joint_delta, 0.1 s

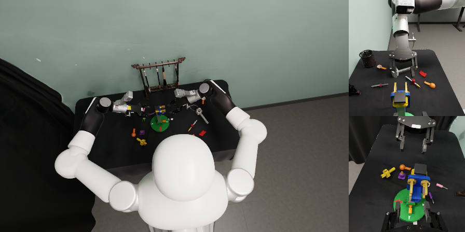R joints 82 30 -86 -60 52 5 66, 507 10 243, -9 85 -52, 99 15 6, 43. L joints -91 53 101 -70 -65 -1 -69, 490 154 269, 3 -87 -49, -100 -3 0, 44. Camera -40 21 1267, 43 -2 -90, -10 -99 -2

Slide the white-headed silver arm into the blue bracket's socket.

R509538475450433407543501 L477590501415510514492501
